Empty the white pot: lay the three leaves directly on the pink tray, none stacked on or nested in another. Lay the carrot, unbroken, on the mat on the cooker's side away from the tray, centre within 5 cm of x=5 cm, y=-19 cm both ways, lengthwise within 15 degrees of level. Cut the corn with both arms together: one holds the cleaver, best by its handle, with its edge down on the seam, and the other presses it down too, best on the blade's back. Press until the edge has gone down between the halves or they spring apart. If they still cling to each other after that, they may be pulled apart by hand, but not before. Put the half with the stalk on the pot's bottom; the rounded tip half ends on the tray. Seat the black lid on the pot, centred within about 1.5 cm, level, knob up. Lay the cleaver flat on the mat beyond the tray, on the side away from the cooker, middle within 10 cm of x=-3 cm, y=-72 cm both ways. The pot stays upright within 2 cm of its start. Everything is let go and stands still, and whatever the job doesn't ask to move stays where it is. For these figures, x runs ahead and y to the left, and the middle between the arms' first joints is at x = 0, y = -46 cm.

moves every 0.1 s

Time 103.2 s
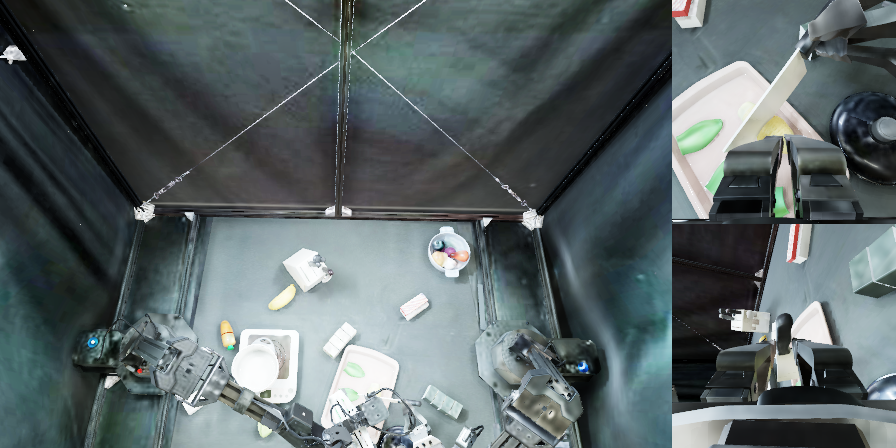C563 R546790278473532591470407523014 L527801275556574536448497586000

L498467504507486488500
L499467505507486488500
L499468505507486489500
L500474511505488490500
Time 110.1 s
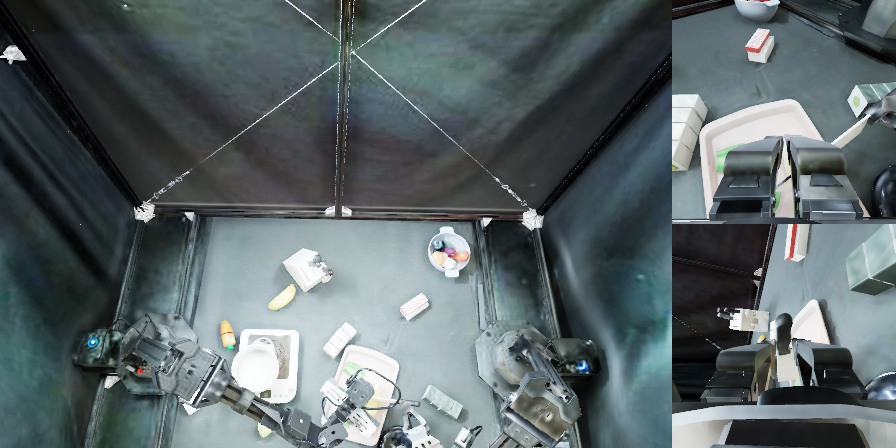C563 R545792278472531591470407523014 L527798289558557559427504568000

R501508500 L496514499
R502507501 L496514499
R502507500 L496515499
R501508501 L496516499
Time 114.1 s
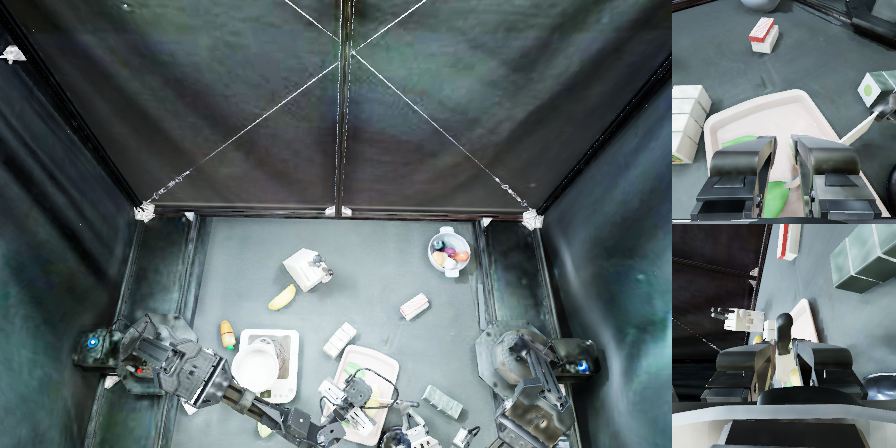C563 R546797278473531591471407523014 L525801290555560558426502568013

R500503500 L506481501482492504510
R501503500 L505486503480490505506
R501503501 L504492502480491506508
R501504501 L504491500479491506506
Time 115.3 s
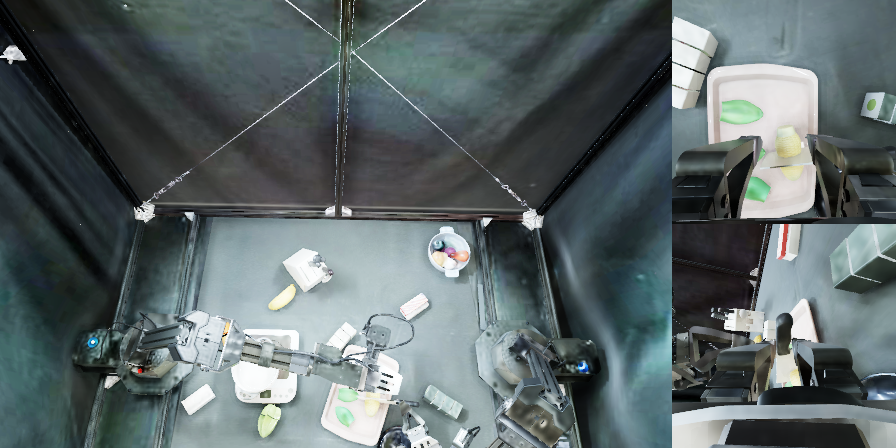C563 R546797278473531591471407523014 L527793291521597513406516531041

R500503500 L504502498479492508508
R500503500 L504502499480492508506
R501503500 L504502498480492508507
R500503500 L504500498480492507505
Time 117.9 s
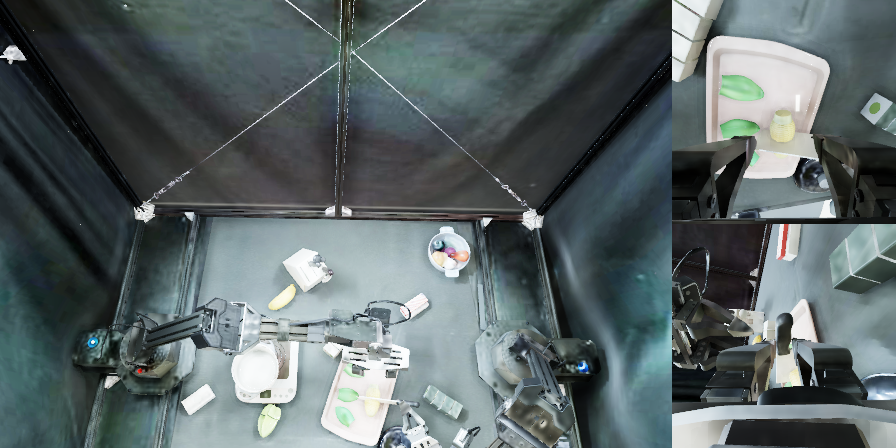C563 R546797278473531591471407523014 L529793293508598483401511513051

R500503501 L502502495
R500502500 L501501497
R500502501 L501501496
R500502500 L500501497
R500503501 L498512488
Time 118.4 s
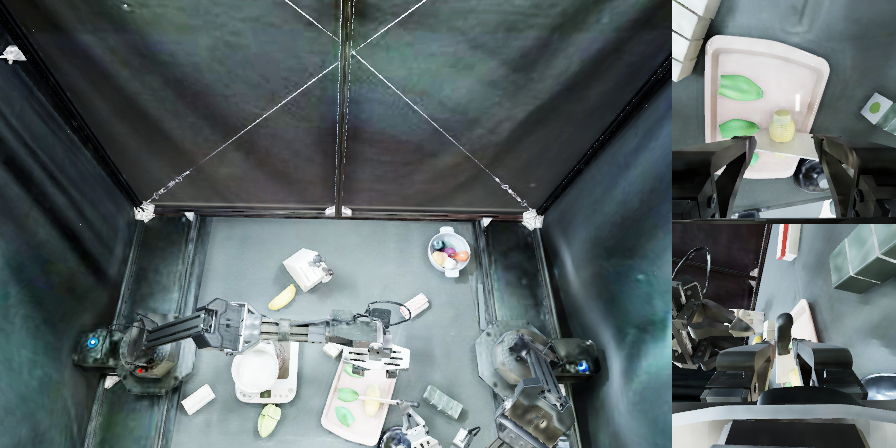C563 R546797278473531591471407523014 L529794292509598483401511513051

R500503500 L496524480500502500500
R500503501 L495521481
R500502500 L496521483
R500502500 L497522487
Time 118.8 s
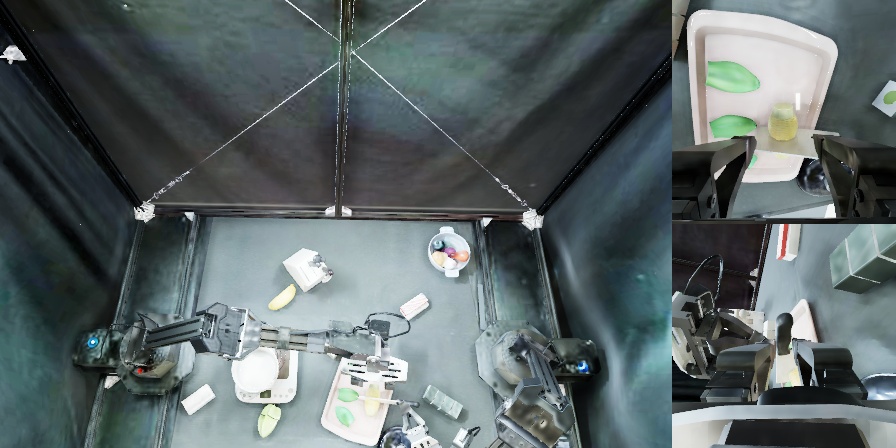C563 R546797278473531591471407523014 L528800287509598482402512515051

R500502500 L497524491
R500503500 L497524492
R500503501 L498521492
R500502501 L498518494
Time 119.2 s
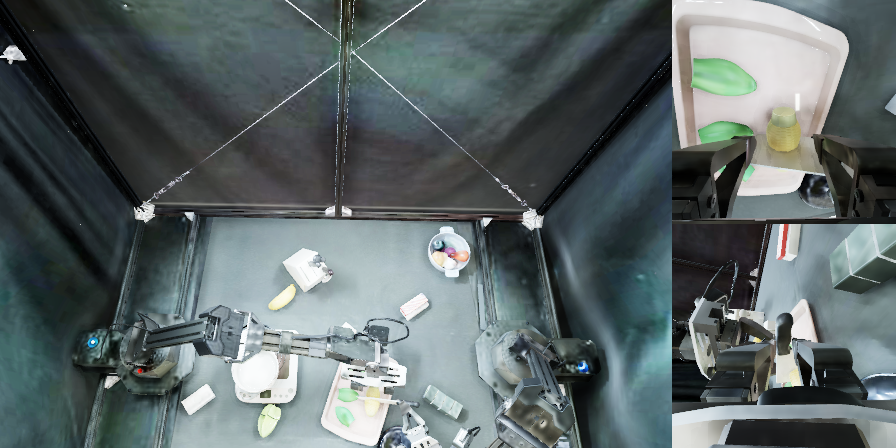C563 R546797278473531591471407523014 L529806285510598483402512515051

R501503500 L497514495
R500502500 L497512494
R500503501 L498512495
R500502500 L498513495
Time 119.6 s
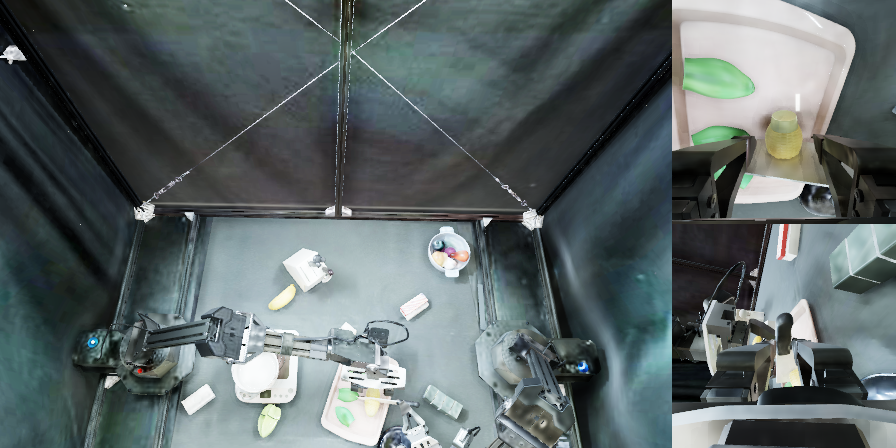C563 R546797278473531591471407523014 L529809284509598483402512515051

R500502500 L498513495
R500503500 L497513494
R500503500 L497510496
R501503500 L497508496500501502492
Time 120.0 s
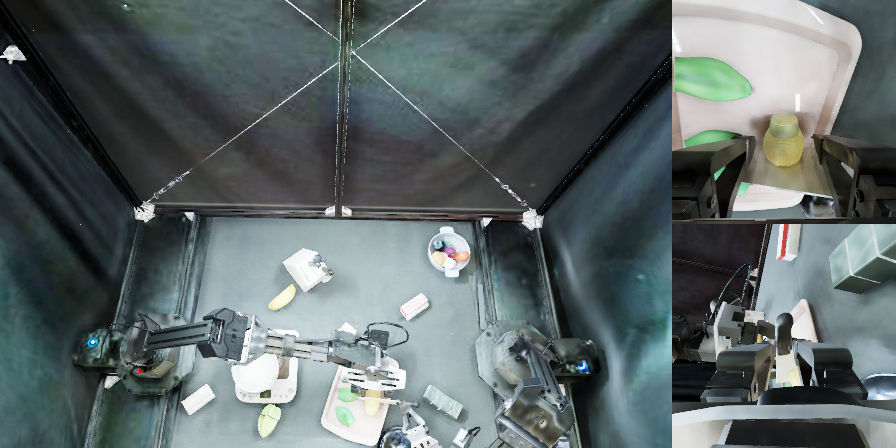C563 R546797278473531591471407523014 L529811284509598483402512515050

R500503500 L497506496500500502492
R500502500 L497505498500500501484
R500502500 L499502497499500500484
R500502500 L499501497499500500484
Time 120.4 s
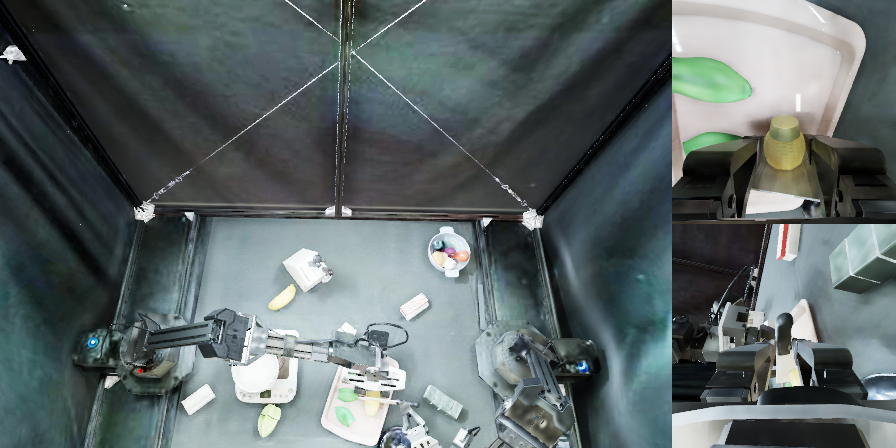C563 R546797278473531591471407523014 L529812284509598483402512515034

R500502500 L497502498500500501484
R500502500 L497501497500500501484
R500502500 L497502497500500501492
R500502500 L498501497500500501492
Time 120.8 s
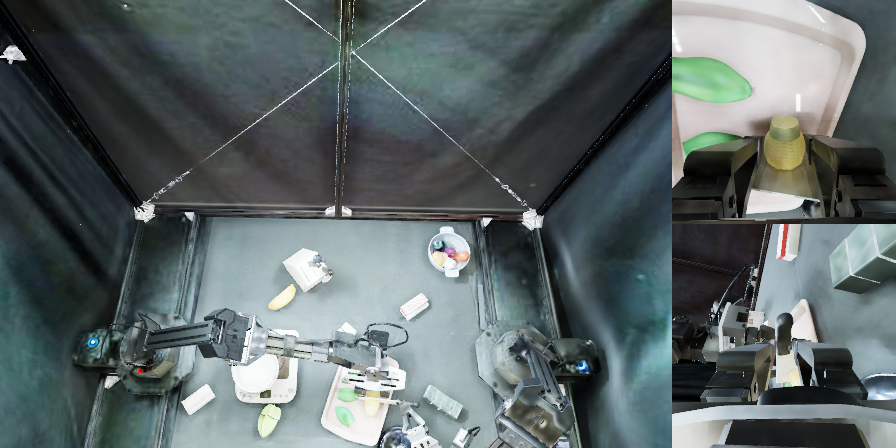C563 R546797278473531591471407523014 L529812284509598483402512515033

R501503500 L497502497500500501492
R501502501 L497502497
R500503500 L498502497
R500502500 L497502496
R501502501 L498501497
R500503501 L498502497
R500502500 L498501498
R500502500 L498501497
R500502500 L497502497
R500502500 L498502497
R500502500 L497502497
L497502497
R500502500 L497502498
R500502500 L497502497
R500502500 L498502497
R500503500 L497502497
R500502500 L498501496
L498502498
R500502500 L498501497
R500502501 L498502497
R500502500 L498501498
L498502498
R500502500 L498501496
R500502500 L498501497
R500502500 L498502497
R500502499 L499500502
R500502498 L500498508
R500502497 L500497514
R500502497 L501495517
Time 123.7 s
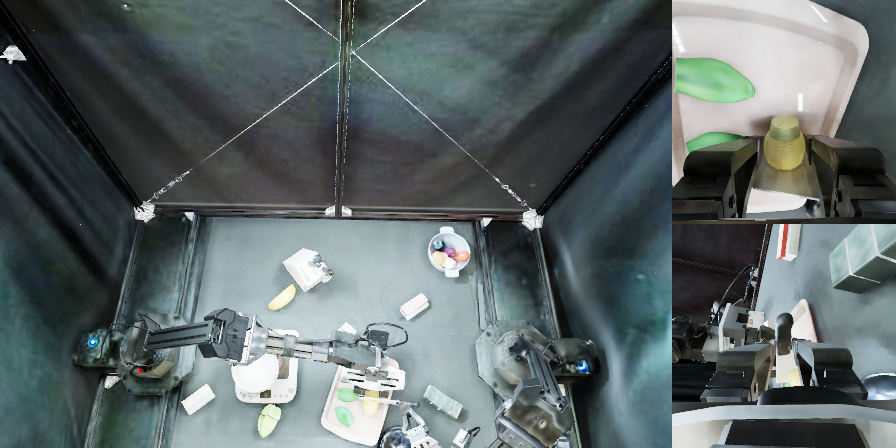C563 R546797278473531591471407523014 L528812284508598483402510516033

R500502497 L500482520
R499502495 L498470522
R499502496 L494458519
R499502496 L490452510
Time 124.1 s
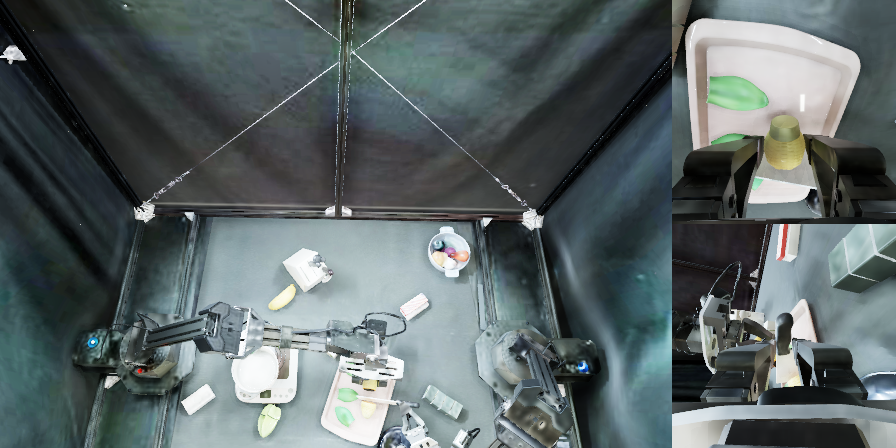C563 R546797278474530592471407523014 L526805289507598483402509515033

R499501497 L488450506
R500502497 L492464505
R499501497 L485468505501500499490
R499502498 L476470505502500501490
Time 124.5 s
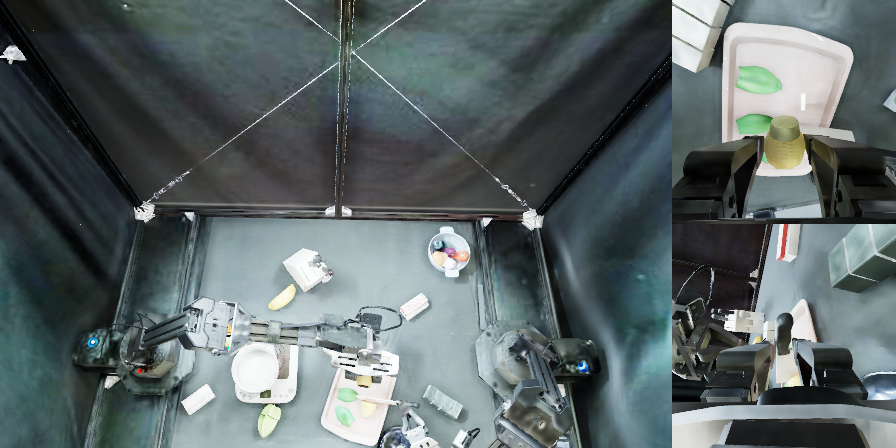C563 R546797278474530592471407523014 L521794290506598483402509516033

R500502497 L472465505503500500490
R500501497 L480474503
R500492498 L476480503503500500490
R500483499 L468485503505500502490
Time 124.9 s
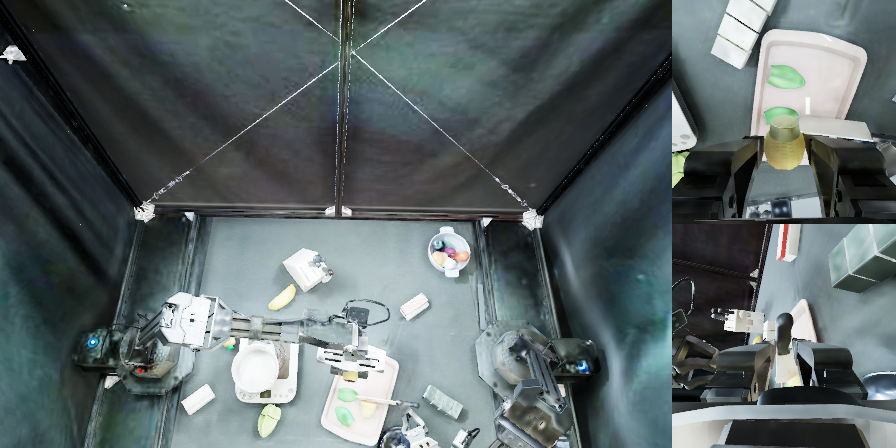C563 R546797278474531591470407523014 L512786292505599487402507516033

R499474499 L462483503506500502490
R500476499 L472487502504500501490
R501473501498500502490 L472488502504500501490
R502467502498500503490 L467488504505500502490
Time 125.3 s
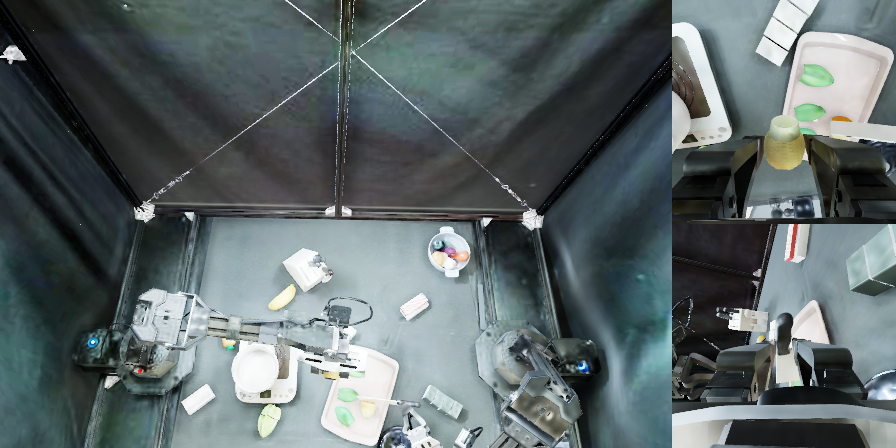C563 R546790278473533591469408524014 L501782293502600493401503516033

R503462504498501503490 L461486504505501502490
R503471503499501503490 L472490503504500502490
R505481505496501505490 L471494502503500501490
R507488507493502507490 L465497504503500502490
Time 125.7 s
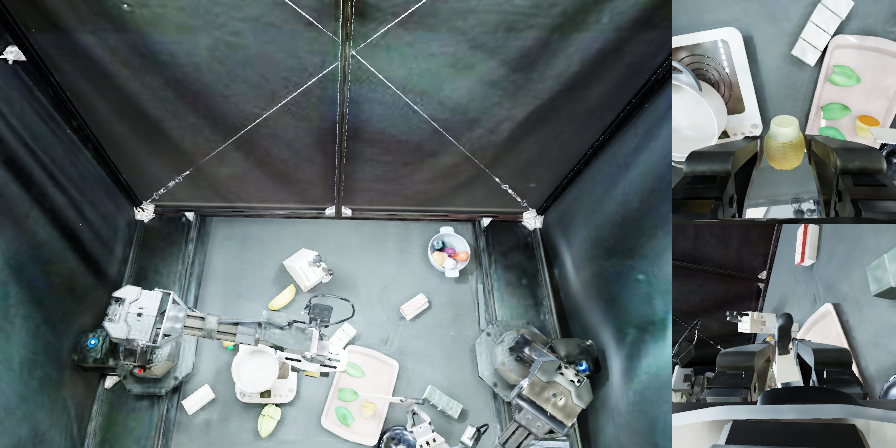C563 R546782279473535590473408528014 L489779294500600498401500517033

R508491509490503508490 L460495504
R506493507492502506490 L472497503
R506494507492503506490 L472500502
R508495508491504508490 L466502503
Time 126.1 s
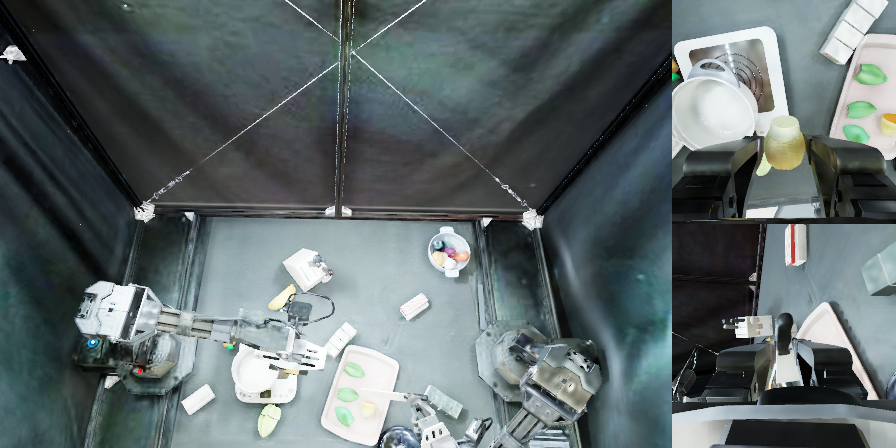C563 R548781281473542586481410538014 L478778295499600499401499517033

R509496509489504508490 L459502503
R507496507492503506490 L471503502
R507497507492503506490 L471504502
R507498507491504507490 L465506503
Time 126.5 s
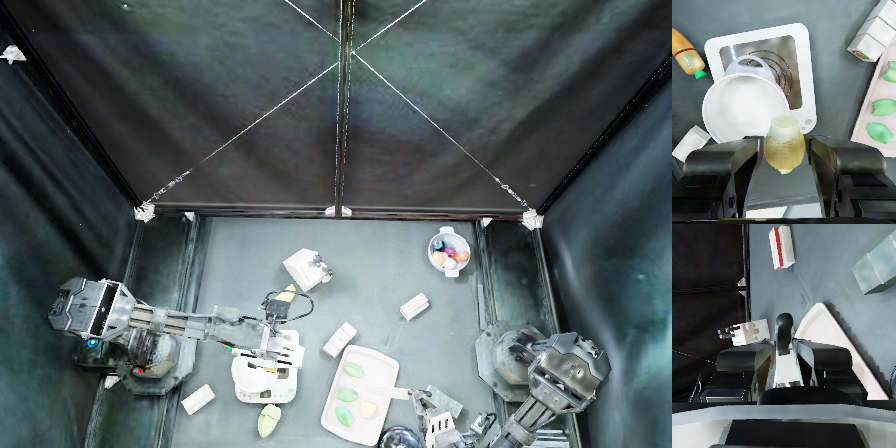C563 R551781283472550582489413549014 L466778296500600499401500517033

R508498509489505509490 L459506503
R506497507493504506490 L472505502
R508498508491505507490 L480519501
R510500510488506509490 L483533501
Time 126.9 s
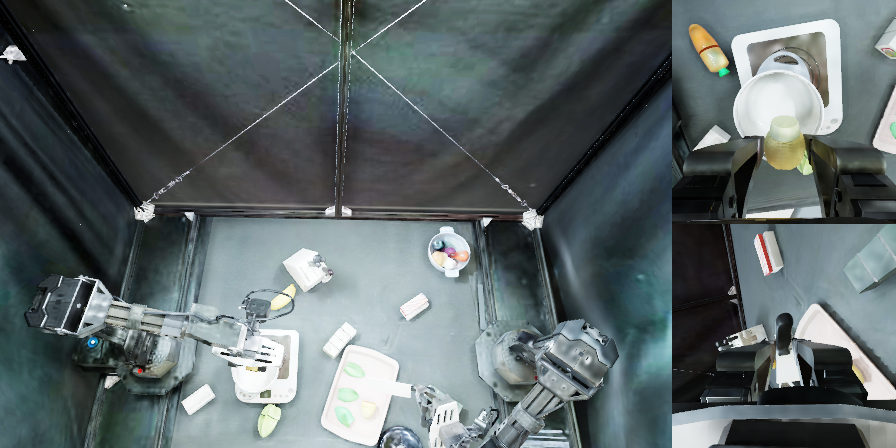C563 R553781285472557578499419559014 L456781297500600499401501517033

R508500508490505508490 L488528501
R509501508489506508490 L494530501
R511502510487508510490 L497536500
R512504512485509511490 L498540500
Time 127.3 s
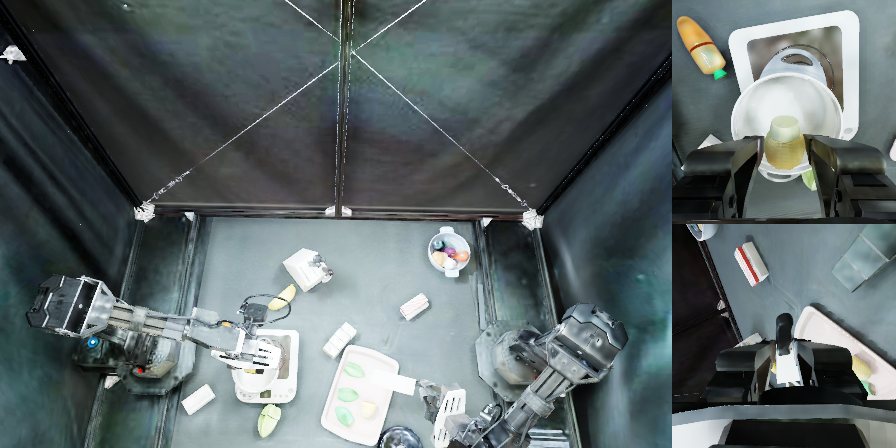C563 R556782288471565570513430570014 L454790297501600499401502517033

R512506512484509511490 L498540501
R512507512484510511490 L497537501501500503490
R512508512484510511490 L497534500501500503490
R513510512484511510490 L497523500
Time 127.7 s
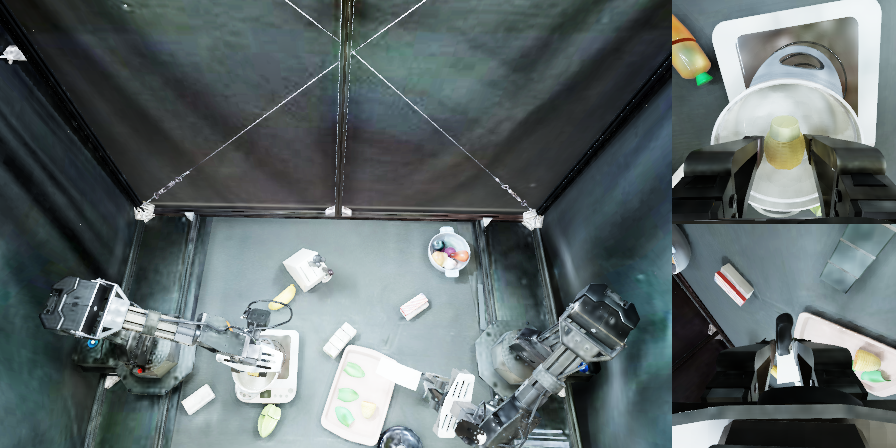C563 R559785291470575559530449580014 L455800297502600499401502517033

R512511511484511510490 L496514500501500503490
R512512512484511510490 L496509501501500503490
R512514512485511510490 L496508501501500503490
R512514511485511510490 L496508501500500503490
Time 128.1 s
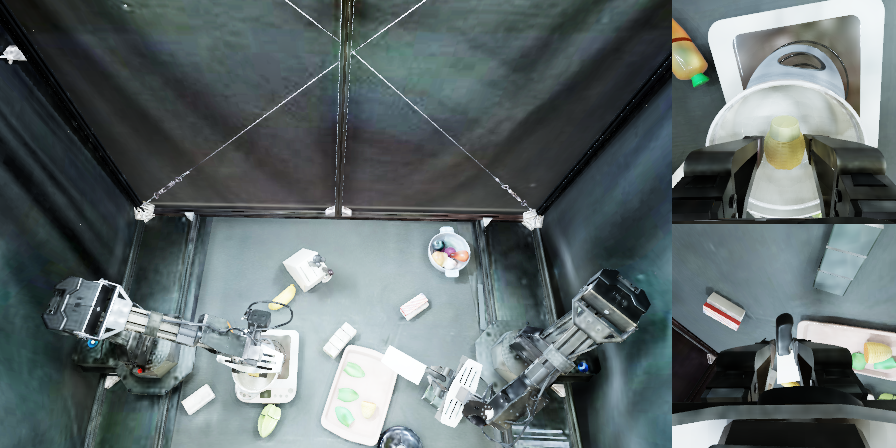C563 R563789295467581547546470584014 L455801297502600500401502517033

R512515511485512509490 L496507501
R512517512484512509490 L496507500
R511517511484512509490 L496507501
R512518511484513508490 L496507501
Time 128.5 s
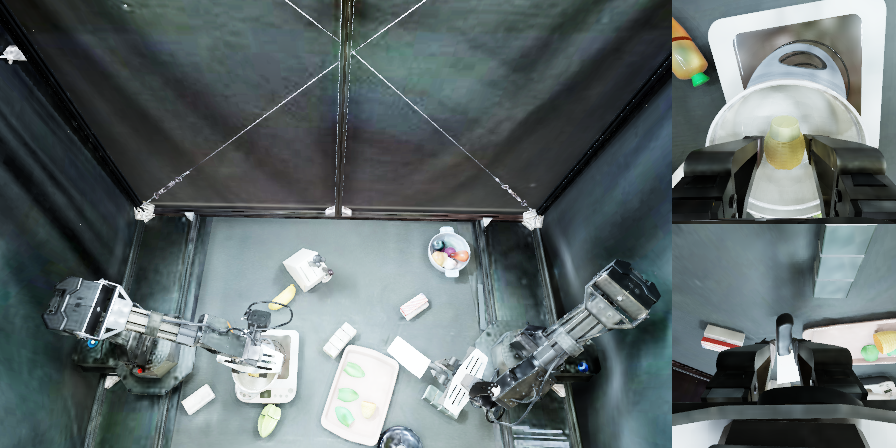C563 R566794299463586535560494580014 L455802297501600499401502517033

R512518510484512508490 L497506501
R512520510484513508490 L496507500
R512521510485513507490 L496507500
R508525507490509505490 L496507500
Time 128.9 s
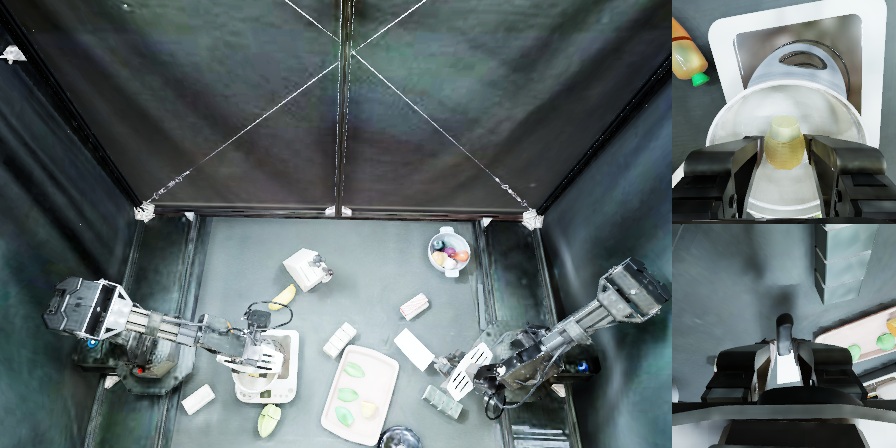C563 R570800302458588524571515569014 L455802297501600499401501517033

R506526504494505502490 L497507501
R504525502497502500490 L496507501
R504522502 L497505501
R504519503 L498504501
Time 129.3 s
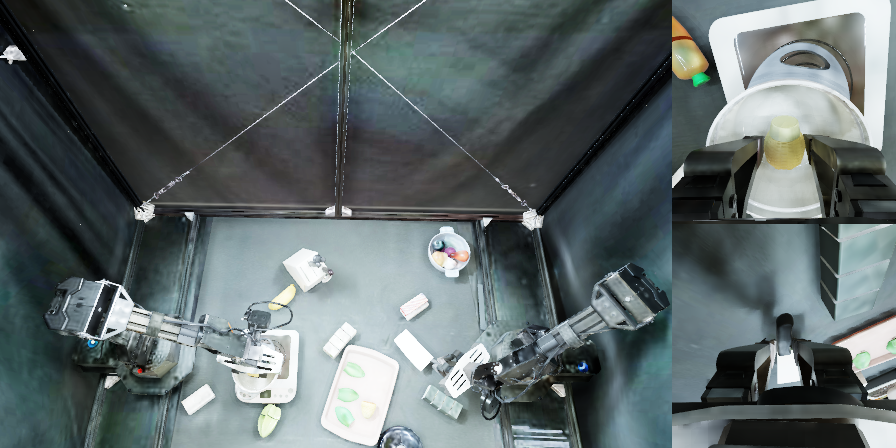C563 R570807302457588521573520566014 L454802297501600499401501517033

R504515502 L498504500
R504513502 L498504500
R503512502 L497505500
R504512502 L497505501
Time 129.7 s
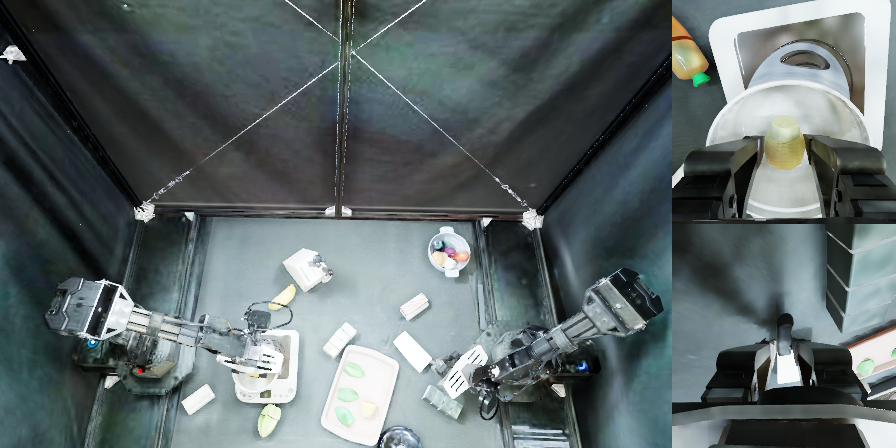C563 R570811302457588521572519566014 L454802297500600499401501517033

R504512502 L497504500
R504510502 L498504501
R504507502500500499517 L498504501501500502514
R504505502500501499517 L498504501501500502509
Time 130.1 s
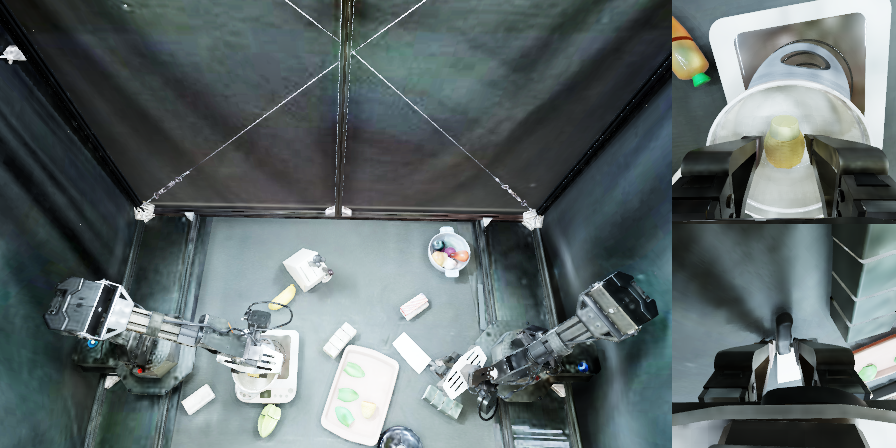C563 R570813302457588521572520567022 L454802297500600500401500517038

R504504503501501499513 L498504500500500502506
R505504503 L498504500
R505504502 L499504500
R505504502 L499504500
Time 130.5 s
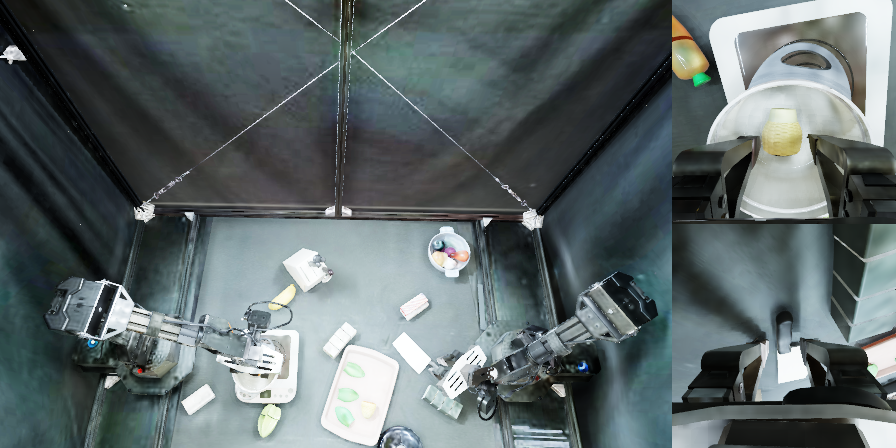C563 R570813302457588521572520566030 L454802297500600499401500517042

R505503502 L498504500
R505503502 L499504501
R505503502 L499504500
R504503501 L499502501
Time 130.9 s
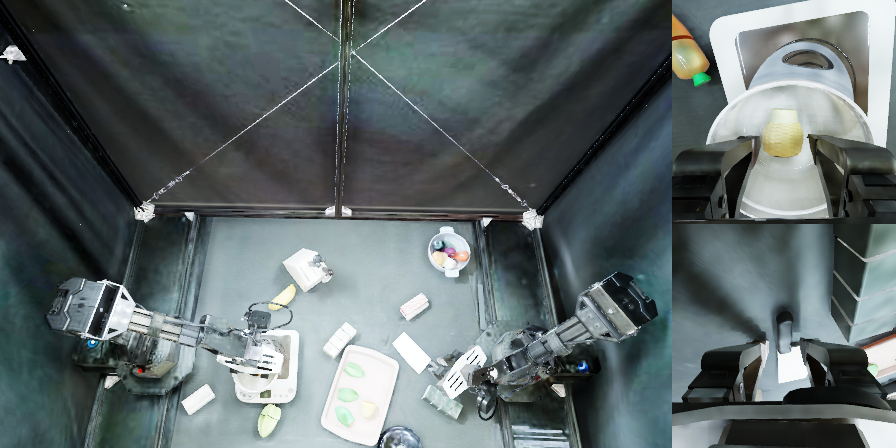C563 R570813303457588521572520566030 L454803297499600499401499517042

R504503501
R504503501
R504503501
R504503501
R504503501
R504503502
R504503502
R504503501
R504503501
R504503501
R504503501
R504503501
R504503501
R504503501
R504503502
R504503501
R504503501
R504503502
R504503501
R504503501
R504503501
R504503501
R508492498 L501485499
R511481495 L503469499
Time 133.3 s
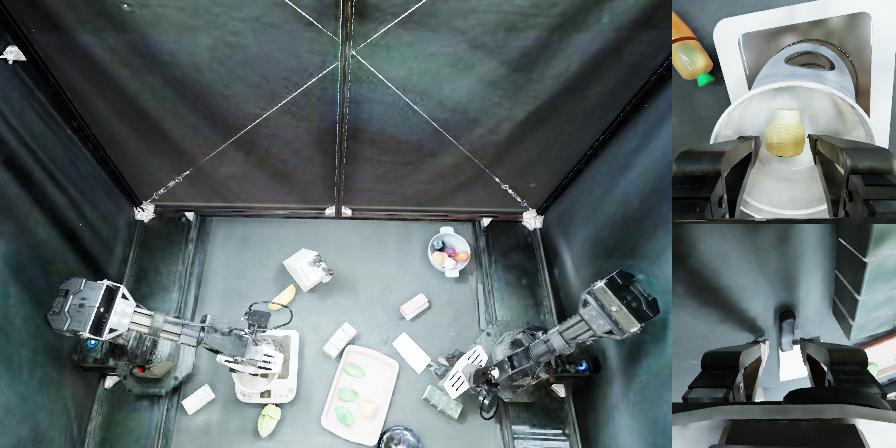C563 R571811303457588522572519567030 L454801297498600500401498517042

R509465493 L505451499501501498500
R507455493 L507441498
R505454495498503499500 L514455493501507497500
R504456496498503499500 L521472488502513495500
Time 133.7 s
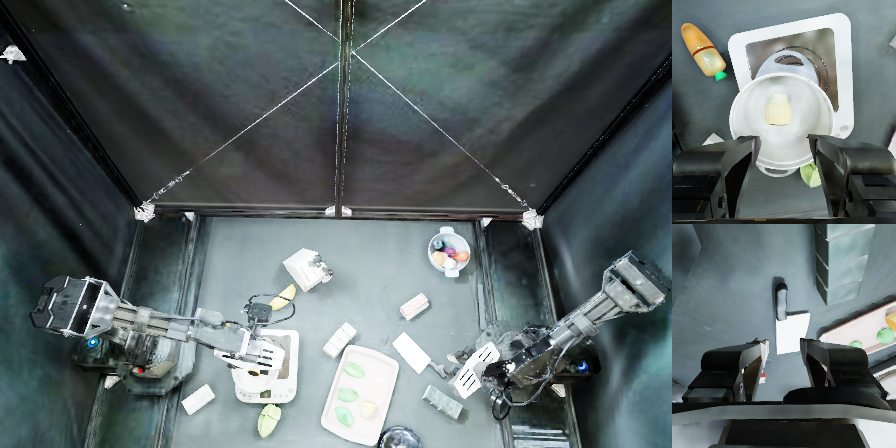C563 R574796302457587522572519567030 L457785297500600501402500521042

R502464497498502499500 L521485486502514495500
R502468497 L525493485503516495500
R500467496 L530497483503518494500
R500478497 L533499481504521493500
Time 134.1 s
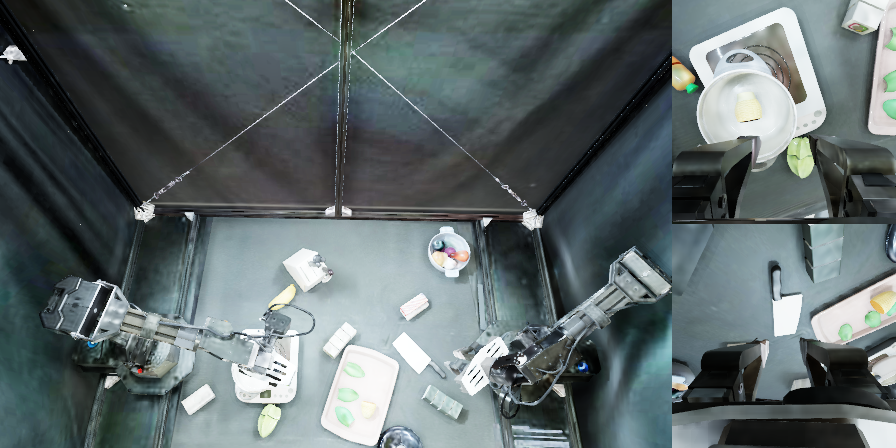C563 R574785302457588522573519566030 L466783292506600503409504541042

R500489497 L536498480504521492500
R499497497 L536498480504521492500
R498498496 L535497479503521493500
R498498497 L535498480504522493500
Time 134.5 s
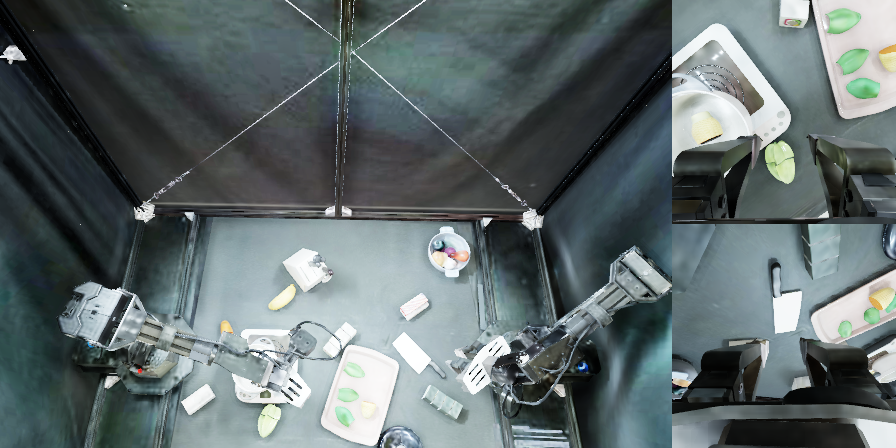C563 R575783302457588522573519566030 L478784285514599504423508563042

R499499497 L536498480503521492500
R498499496 L536499479503521492500
R498498496 L536501478503521492500
R498499497 L536501479503521492500
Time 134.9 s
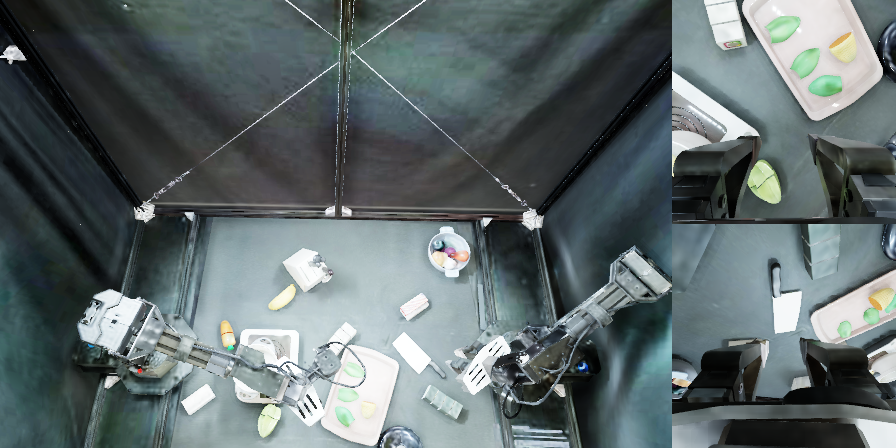C563 R575783302457588522573519566030 L490785279523597503443511582042

R498498497 L536502478503521491500
R498498497 L536503478504521491500
R499499497 L537503477503521491500
R498499497 L538503477503522491500
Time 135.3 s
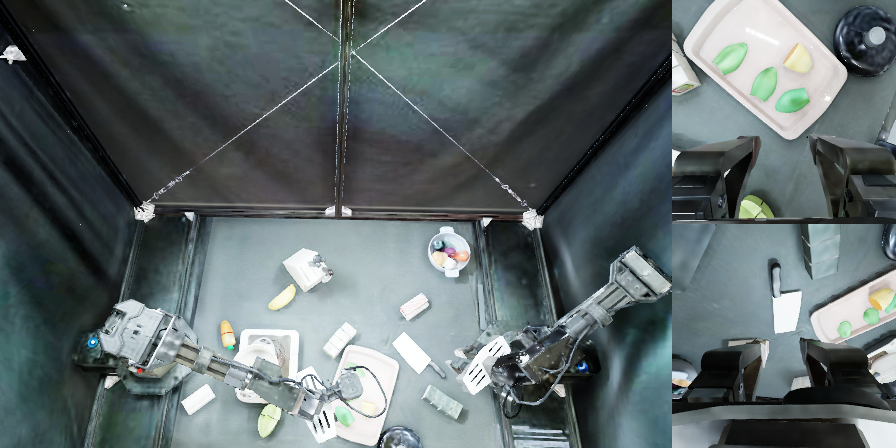C563 R575783302457588522573519566030 L502789273531595500467510594042

R498498497 L537503477502521491500
R498499497 L537504477502521492500
R498498497 L537502476502521491500
R499499497 L537503476502521491500
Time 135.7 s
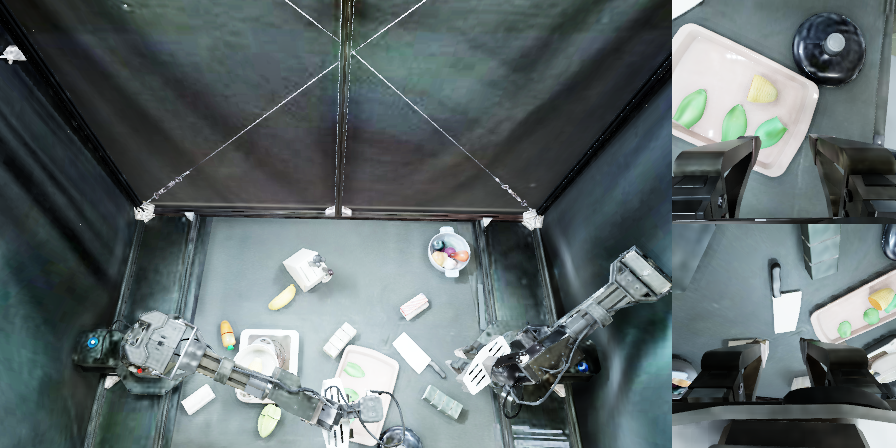C563 R575783302457588522573519566030 L514794266537593495494508600042

R498498497 L536501475502521491500
R498498497 L523499482501513494500
R499499497 L522495484500511494500
R498499497 L522494484500512494500
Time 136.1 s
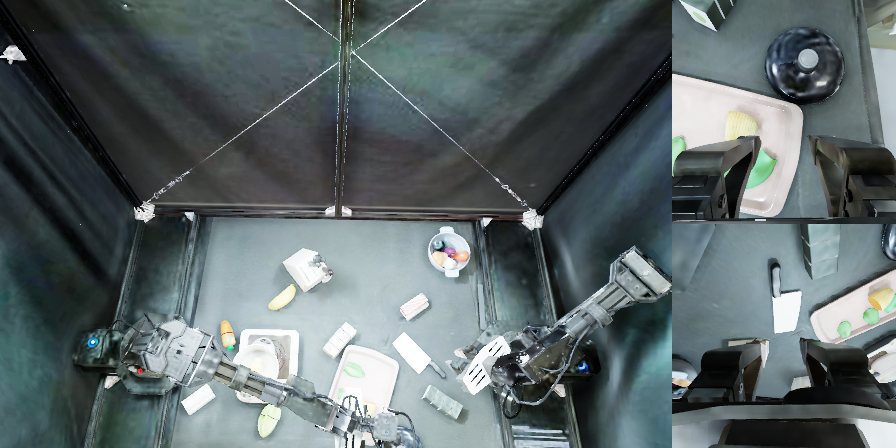C563 R575783302457588522573519566030 L522797261541591490513505599042

R498498496 L522495484500512494500
R498499497 L517494487500508495500
R498499497 L515492489499507495500
R499499497 L514490489499506494500
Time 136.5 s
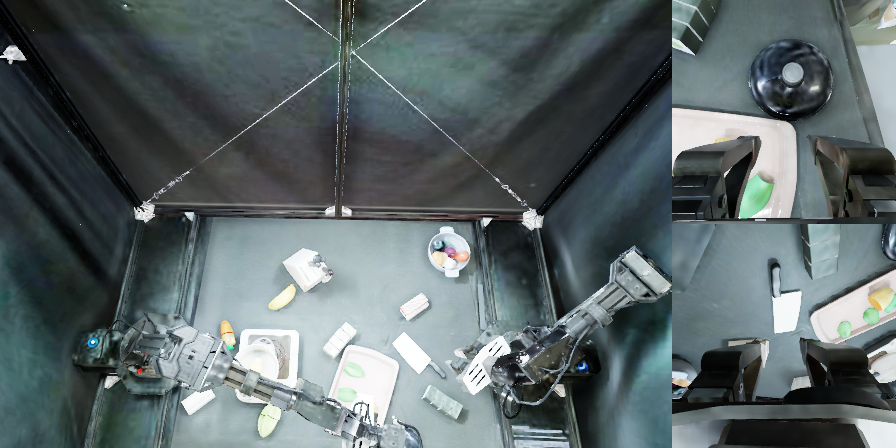C563 R575783302457588522573519566030 L527799258542590487524503597042

R499499497 L513490490499506495500
R499499497 L512490492499505495500
R498499497 L512489493499504496500
R498498497 L512488492499504495500
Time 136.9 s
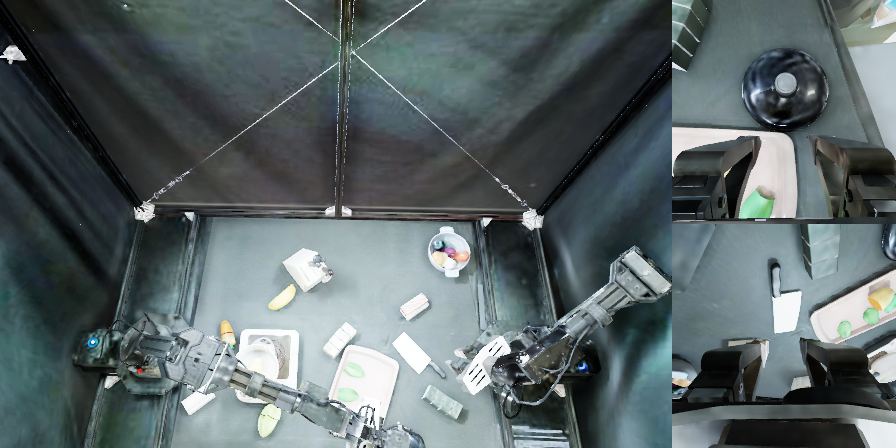C563 R575783302457588522573519566030 L530800256543589485531502595042

R499499497 L512489492499504496500
R498499497 L509489494499504496500
R498499497 L507487496499502496500
R498498497 L505486496499501496500
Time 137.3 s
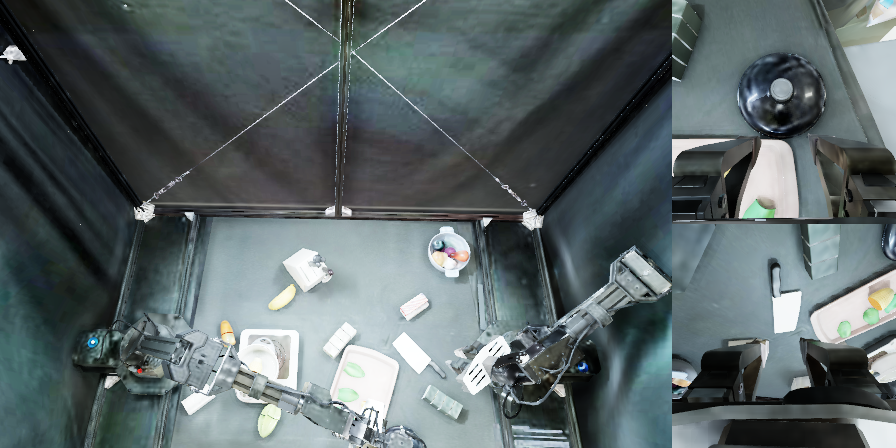C563 R575783302457588522573519566030 L532801255543589483534501594042

R499499497 L505485498499500497500
R499499497 L506486497498500497500
R499499497 L505486497498500497500
R499499497 L504486498499500497500
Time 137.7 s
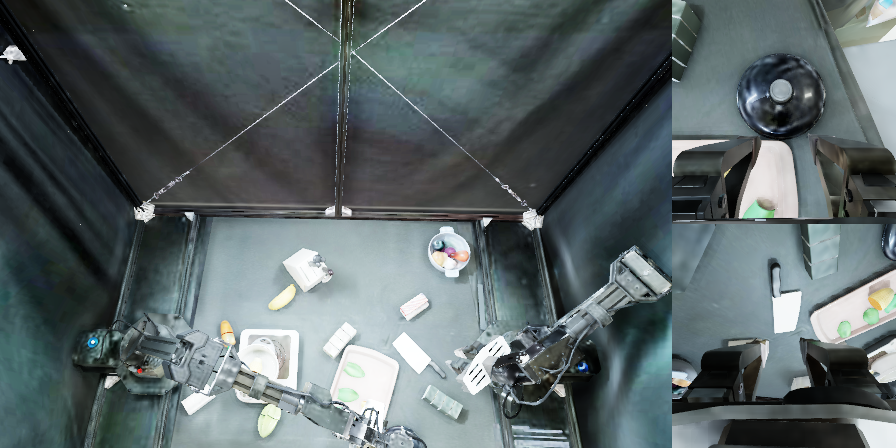C563 R575783302457588522573519566030 L532801255543589483534501594042

R498499497 L504486498499500497500
R498499496 L505485498499500497500
R499499497 L505486498499500497500
R499499497 L504486497498500497500
R499499497 L504486498499500497500
R498499497 L504487499499500497500
R498499497 L504487498499500497500
R499499497 L504487498499500497500
R499499497 L504487498498500497500
R499499497 L504487498499500497500
R498499497 L505487498499499496500
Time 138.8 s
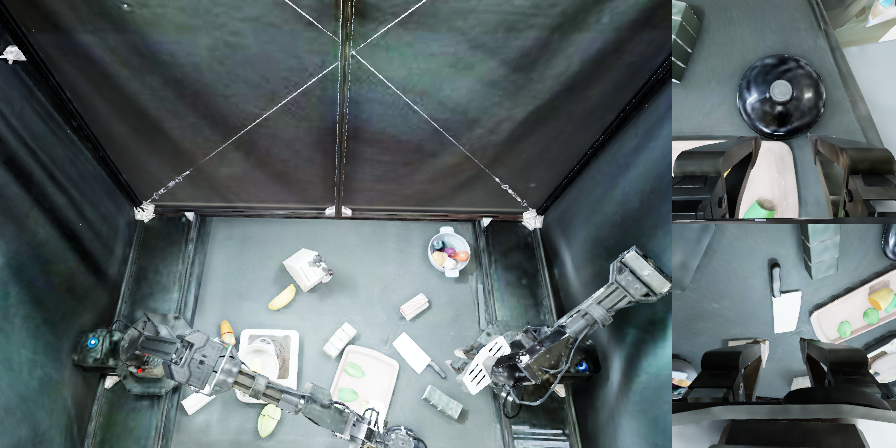C563 R575783302457588522573519566030 L532801255543589483535501594042

R498498496 L504487498499499497500
R498499497 L504487499498500497500
R498499497 L503487497498500497500
R498499497 L503487498499500497500
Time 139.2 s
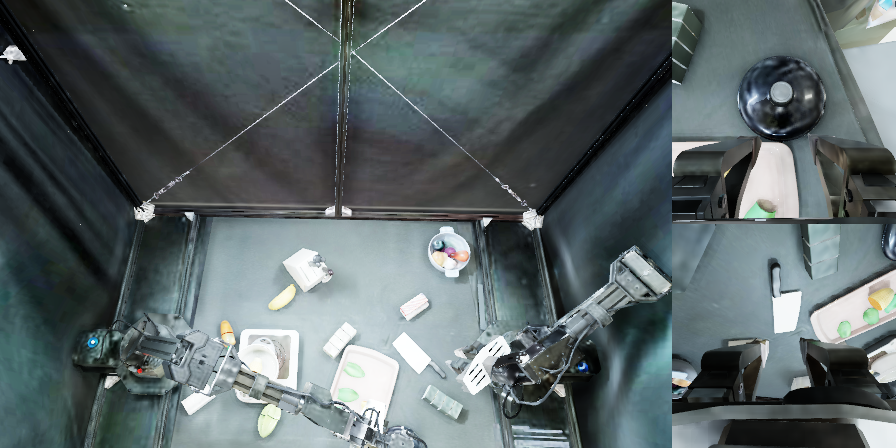C563 R575783302457588522573519566030 L532801255544588483534501594042

R498499497 L503487498
R498499497 L503487498
R499499498 L503487498
R499499497 L503488498
R499499498 L503487498
R499500498 L502488498
R499500497 L511492496498500497500
R499500498 L518498494
R499499497 L523501493
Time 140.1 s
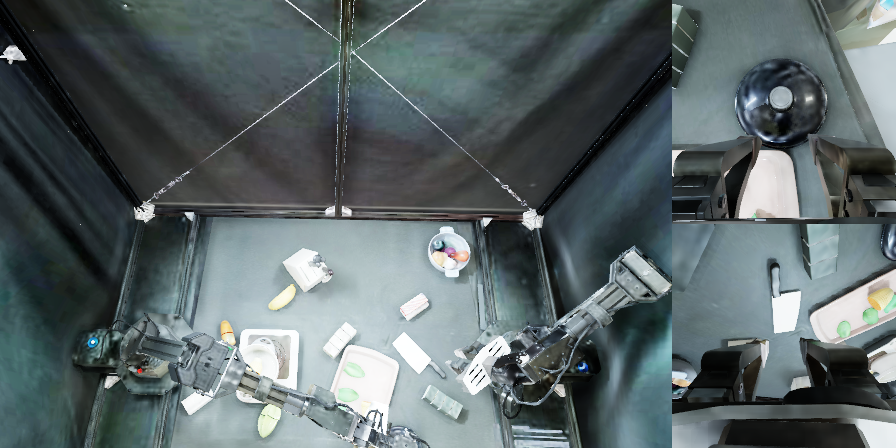C563 R574783301457588522573519566030 L535803254543588483535501594042

R499500498 L524499494
R499499498 L520496497
R499499498 L517492497499499497500
R499500498 L515492497499499497500
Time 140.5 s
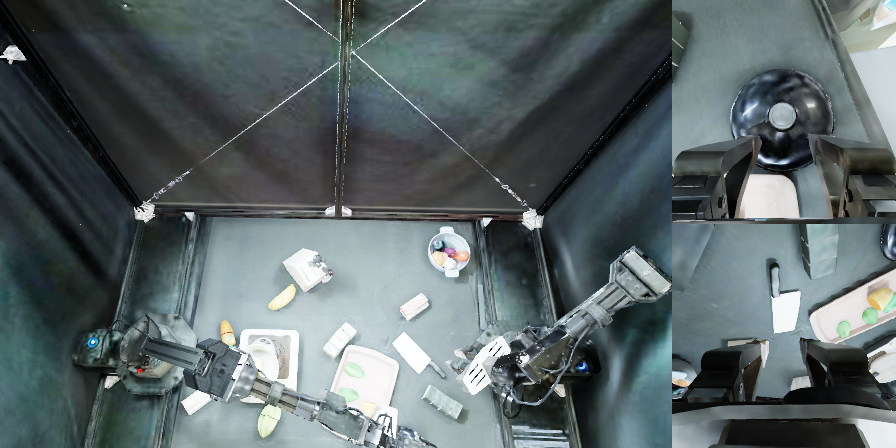C563 R574783301457588521573519566030 L540808252543589483535501594042

R499500498 L514492496499499497500
R499500498 L513491497498500497500
R499499498 L512490498498499497500
R499500498 L510491498499499497500
